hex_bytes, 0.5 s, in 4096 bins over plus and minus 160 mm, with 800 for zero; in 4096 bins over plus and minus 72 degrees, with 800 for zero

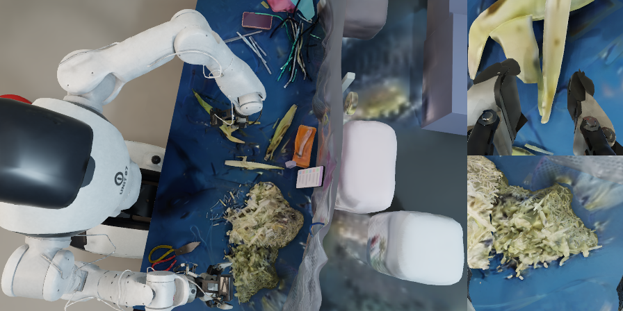R 0 1094 -174, 82 57 -1, -2 1 -100, 120. L 19 1253 424, -17 98 -2, -13 -1 99, 35. Camera 1315, 0 98 22, 100 0 0

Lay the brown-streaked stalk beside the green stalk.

8008008008008008000004A94337498AA71642295F
